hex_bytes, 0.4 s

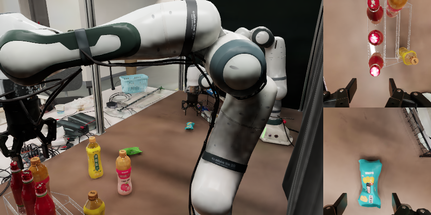R 209 654 1587, -1 100 2, 98 1 -18, 76. L -330 349 543, 2 100 -2, 65 0 76, 60. Camera 762, 0 35 94, 100 0 0

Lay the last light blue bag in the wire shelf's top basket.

7F97FE7FD8067F47FE22C80080080080080080051A
